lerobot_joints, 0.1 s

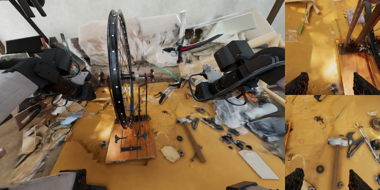R joints 16 69 87 -67 5 6, 293 -223 321, 65 10 -75, 13 -99 -1, 53. L joints 5 64 84 -67 2 3, 276 310 323, 68 3 -74, 3 -100 -1, 53. Camera -85 6 556, 85 9 -52, 8 -100 -4
{"right_j1.pos": 15.7, "right_j2.pos": 68.9, "right_j3.pos": 87.1, "right_j4.pos": -66.7, "right_j5.pos": 5.3, "right_j6.pos": 6.1, "right_grip.pos": 56, "left_j1.pos": 5.2, "left_j2.pos": 63.7, "left_j3.pos": 83.7, "left_j4.pos": -67.3, "left_j5.pos": 2.2, "left_j6.pos": 2.6, "left_grip.pos": 56}

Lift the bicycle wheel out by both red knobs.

{"right_j1.pos": 26.3, "right_j2.pos": 67.9, "right_j3.pos": 85.1, "right_j4.pos": -56.8, "right_j5.pos": 16.1, "right_j6.pos": 14.4, "right_grip.pos": 55, "left_j1.pos": 1.3, "left_j2.pos": 59.0, "left_j3.pos": 80.3, "left_j4.pos": -58.7, "left_j5.pos": -3.1, "left_j6.pos": -1.7, "left_grip.pos": 55}
